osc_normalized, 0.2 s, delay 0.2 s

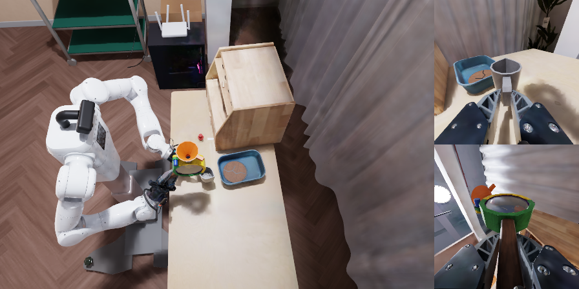R 327 -101 251, 66 42 62, 68 1 -73, 24. L 425 -36 96, 79 -48 -38, -53 -85 -3, 14. Camera 472 -586 1431, 5 46 -89, 100 -9 1

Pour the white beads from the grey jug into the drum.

[0.000, 0.000, 0.000, 0.000, 0.000, 0.000, 1.00, 0.049, 0.119, 0.262, 0.038, -0.047, -0.027, 1.00]
